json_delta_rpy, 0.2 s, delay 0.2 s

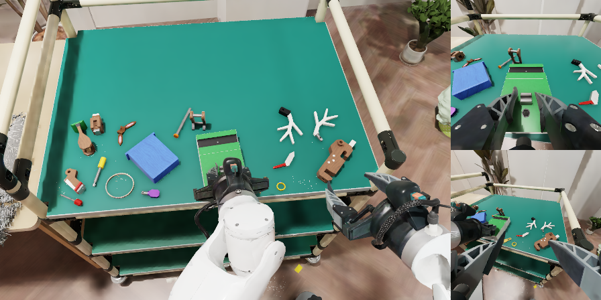R 428 -237 182, 82 26 -50, 30 -95 0, 86. L 536 -27 55, 80 8 -59, 9 -100 -1, 33. Camera 179 6 746, 51 -5 -86, -9 -100 1

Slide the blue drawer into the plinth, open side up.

{"left": {"position": {"x": -17.9, "y": 1.3, "z": 15.5}, "rotation": {"roll": -0.7, "pitch": -0.5, "yaw": 0.3}, "grip": 0.47}}
